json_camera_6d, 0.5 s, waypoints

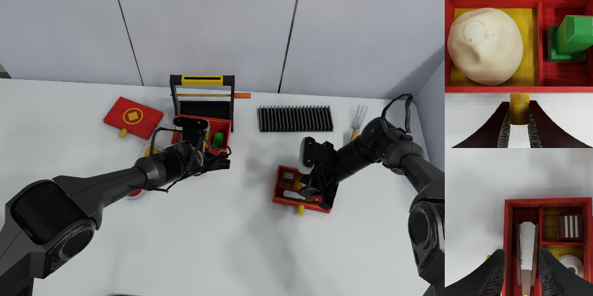R 187 88 823, -47 47 75, 20 -77 61, 28. L -59 27 883, 7 1 100, 99 12 -7, 14. Camera 827, 0 -50 -87
{"right": {"position": [0.187, 0.088, 0.823], "rotation": [-0.858, -0.436, -0.273, 0.197, -0.769, 0.608], "gripper": 0.028}, "left": {"position": [-0.059, 0.027, 0.883], "rotation": [0.122, -0.992, 0.004, 0.990, 0.122, -0.069], "gripper": 0.014}}

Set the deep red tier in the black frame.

{"right": {"position": [0.187, 0.088, 0.823], "rotation": [-0.858, -0.434, -0.273, 0.196, -0.770, 0.608], "gripper": 0.027}, "left": {"position": [-0.079, 0.004, 0.893], "rotation": [0.238, -0.971, 0.008, 0.961, 0.234, -0.148], "gripper": 0.000}}
